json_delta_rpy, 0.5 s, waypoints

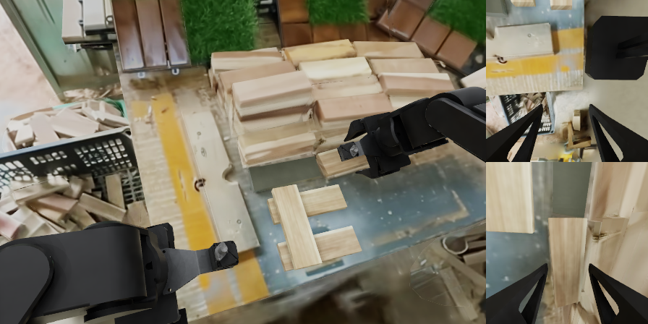R 625 -185 31, 23 16 -96, 96 11 24, 65. L 452 207 115, 0 -20 -98, -100 -2 0, 72. Camera 392 173 583, 41 -21 -89, -23 -97 12

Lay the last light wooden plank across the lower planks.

{"right": {"position": {"x": -2.4, "y": -0.5, "z": -4.6}, "rotation": {"roll": -0.2, "pitch": 0.4, "yaw": 0.0}, "grip": 0.64}, "left": {"position": {"x": -0.2, "y": -0.2, "z": 0.1}, "rotation": {"roll": 0.0, "pitch": 0.0, "yaw": -0.1}}}
